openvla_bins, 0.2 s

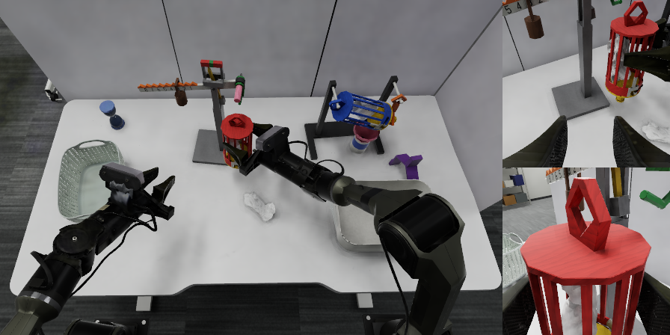R -31 -74 786, -79 -49 37, 61 -68 41, 71. L -182 21 681, 41 -48 77, 89 41 -22, 33. Camera 857, 0 -46 -89

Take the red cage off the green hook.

128 135 121 105 120 145 78 128 128 128 128 128 128 88
